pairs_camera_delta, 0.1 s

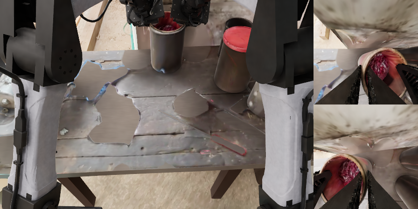R 82 -250 685, -11 7 99, 98 15 10, 14. L -16 -251 686, 19 7 98, 98 -12 -18, 15. Camera 548, -1 -62 -79

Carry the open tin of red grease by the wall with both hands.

R: position x=-2 y=-10 z=-3 rotation rx=+1.7 ry=-4.2 rz=+1.5 grip=+18 | L: position x=-4 y=-11 z=+1 rotation rx=+1.9 ry=+2.0 rz=-2.4 grip=+18
